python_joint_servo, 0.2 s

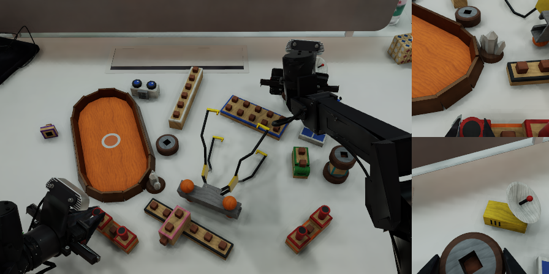R joints 15 140 109 2 22 11, 660 -207 76, 87 -18 -46, -20 -98 0, 51. L joints 3 74 18 23 32 21, 310 220 59, 71 -51 -49, -59 -81 1, 18. Camera -1 3 698, 61 1 -79, 0 -100 -2
right.servo_j([0.255, 2.439, 1.903, 0.031, 0.388, 0.198])
right.gripper.move(0.051)
left.servo_j([0.044, 1.285, 0.306, 0.396, 0.566, 0.365])
left.gripper.move(0.018)

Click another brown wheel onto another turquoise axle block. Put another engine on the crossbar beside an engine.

right.servo_j([0.253, 2.439, 1.906, 0.020, 0.386, 0.198])
right.gripper.move(0.074)
left.servo_j([0.040, 1.284, 0.306, 0.396, 0.563, 0.362])
left.gripper.move(0.041)
